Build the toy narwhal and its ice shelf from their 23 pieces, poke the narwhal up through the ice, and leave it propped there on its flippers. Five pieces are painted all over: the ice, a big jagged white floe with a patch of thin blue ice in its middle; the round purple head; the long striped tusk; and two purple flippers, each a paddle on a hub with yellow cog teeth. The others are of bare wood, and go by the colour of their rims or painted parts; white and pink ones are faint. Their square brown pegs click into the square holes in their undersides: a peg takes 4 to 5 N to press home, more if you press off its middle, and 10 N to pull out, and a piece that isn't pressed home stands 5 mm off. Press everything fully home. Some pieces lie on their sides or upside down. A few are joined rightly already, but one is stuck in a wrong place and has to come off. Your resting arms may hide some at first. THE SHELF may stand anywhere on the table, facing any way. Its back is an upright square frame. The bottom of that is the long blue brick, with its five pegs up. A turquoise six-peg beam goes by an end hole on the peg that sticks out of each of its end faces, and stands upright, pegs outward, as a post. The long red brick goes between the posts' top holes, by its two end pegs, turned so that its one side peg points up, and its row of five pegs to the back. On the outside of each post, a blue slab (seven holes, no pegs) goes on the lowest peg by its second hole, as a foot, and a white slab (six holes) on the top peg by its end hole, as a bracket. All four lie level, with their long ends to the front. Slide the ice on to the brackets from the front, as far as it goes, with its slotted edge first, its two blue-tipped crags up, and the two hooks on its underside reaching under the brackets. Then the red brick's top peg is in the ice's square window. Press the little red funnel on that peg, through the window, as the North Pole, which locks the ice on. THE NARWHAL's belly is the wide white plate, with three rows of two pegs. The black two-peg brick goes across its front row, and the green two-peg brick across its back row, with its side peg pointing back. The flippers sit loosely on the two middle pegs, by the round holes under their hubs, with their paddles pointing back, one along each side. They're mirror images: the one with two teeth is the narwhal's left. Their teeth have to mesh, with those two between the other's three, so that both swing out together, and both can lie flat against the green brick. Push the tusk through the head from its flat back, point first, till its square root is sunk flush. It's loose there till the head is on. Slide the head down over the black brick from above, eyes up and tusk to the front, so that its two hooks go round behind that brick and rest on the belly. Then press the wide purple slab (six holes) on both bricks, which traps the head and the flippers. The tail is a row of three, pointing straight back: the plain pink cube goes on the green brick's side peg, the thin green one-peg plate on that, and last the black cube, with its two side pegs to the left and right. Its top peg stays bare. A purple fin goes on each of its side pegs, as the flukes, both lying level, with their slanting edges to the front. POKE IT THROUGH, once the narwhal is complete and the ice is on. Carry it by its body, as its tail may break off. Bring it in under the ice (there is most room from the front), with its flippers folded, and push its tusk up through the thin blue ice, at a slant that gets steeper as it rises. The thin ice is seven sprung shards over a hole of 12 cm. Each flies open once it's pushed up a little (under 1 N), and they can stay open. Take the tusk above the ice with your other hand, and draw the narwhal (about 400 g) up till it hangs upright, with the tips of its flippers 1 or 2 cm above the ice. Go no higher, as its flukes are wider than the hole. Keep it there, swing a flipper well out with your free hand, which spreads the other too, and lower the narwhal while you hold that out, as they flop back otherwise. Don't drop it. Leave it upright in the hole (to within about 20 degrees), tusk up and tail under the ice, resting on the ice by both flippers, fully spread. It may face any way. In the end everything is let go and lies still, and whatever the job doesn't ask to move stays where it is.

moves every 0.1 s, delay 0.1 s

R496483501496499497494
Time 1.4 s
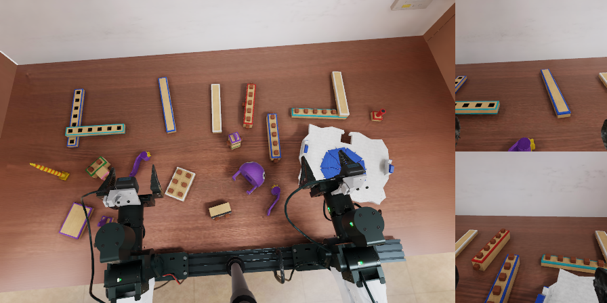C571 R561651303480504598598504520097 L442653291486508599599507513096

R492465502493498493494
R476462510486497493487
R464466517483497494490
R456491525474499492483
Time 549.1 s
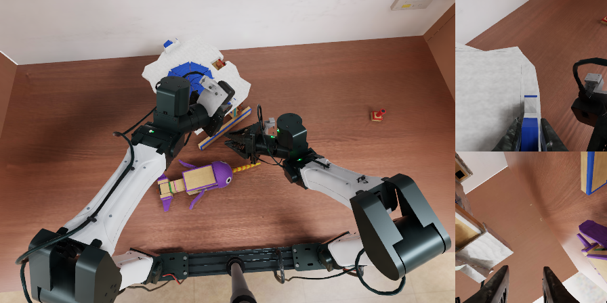C571 R501665318410534527512580441023 L501642332565548559566503425023

R556473528522506480505 L481444500505496498500
R566485525523506474507 L480430499507497497500
R573494524522506469500 L480425496509497496500
R578495525523506465506 L492466494503500498500
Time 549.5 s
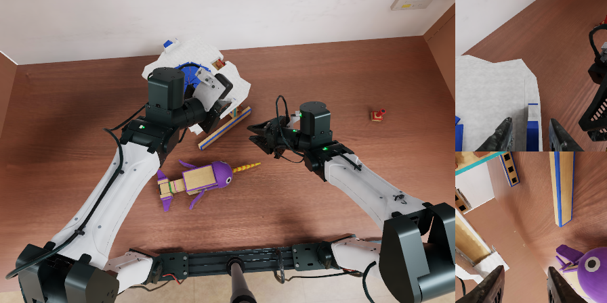C571 R522665324423552537527579445032 L498629331564547561567505426024

R580494527523506463500 L502506495496502499500
R582495527522505462505 L503517497494501500500
R584497527520506460500 L500517498494500500500
R586513520514506460506 L499511498495500500500
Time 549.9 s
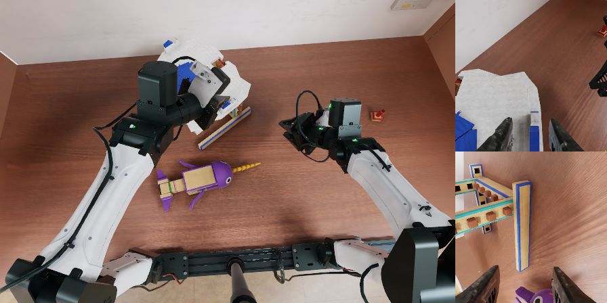C571 R547668330449569552551573453038 L498628331564547560567505425024

R587528513509506460505 L498507498496500499500
R588528511507507460506 L498507498496500499500
R588528509505508460500 L498507498496500499500
R588522508504508460506 L498507498496500499500
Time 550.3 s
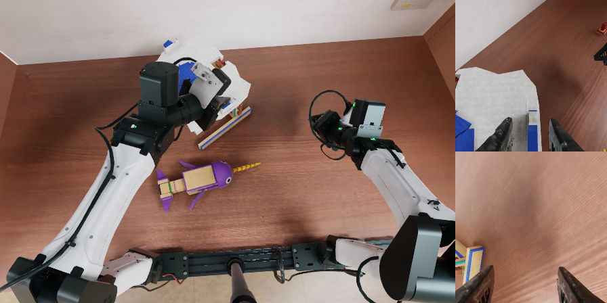C571 R573675337482575564571555456046 L498628331564547560566505425024

R589519507504509460500 L498507498496499499500
R589520505503509460500 L498507499496499500500
R588521503501510461500 L498505499497499500500
R581521500499510464500 L498504500
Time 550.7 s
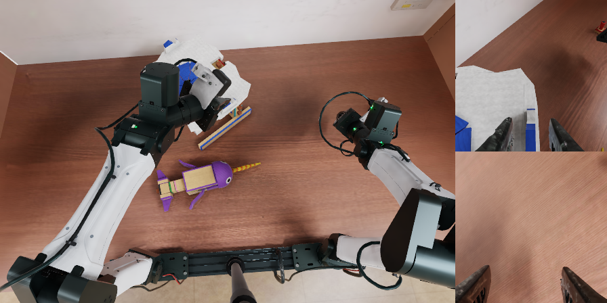C571 R600679344517565574583531453050 L499629330565548559566504425024

R574519497498509467500 L497502500
R565507502500508472500 L497502500
R558496509502508475500 L498502500
R543494508501506482500 L498502500
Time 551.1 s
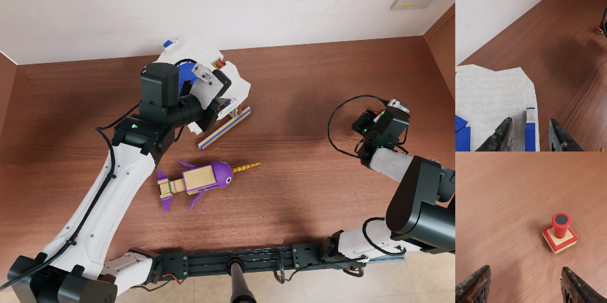C571 R621682348542552574584508447050 L499629330565548559566504425024

R533493507501505486500 L497502500
R516501498499503493500 L498502500
R503510493497502499500 L498502500
R498511493498501501500 L498502500
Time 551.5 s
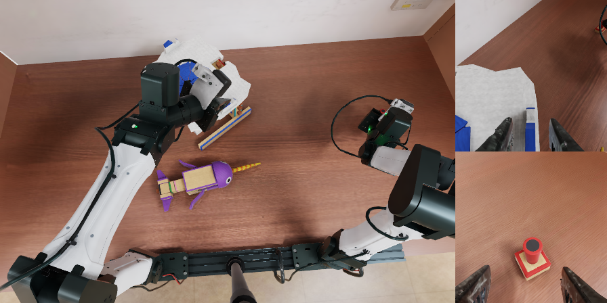C571 R626683349548547574584500445050 L499629330565548559566504425024

R496511493498501502500 L497502500
R498509494 L497502500
R500506495 L498502500
R500506496 L499502500
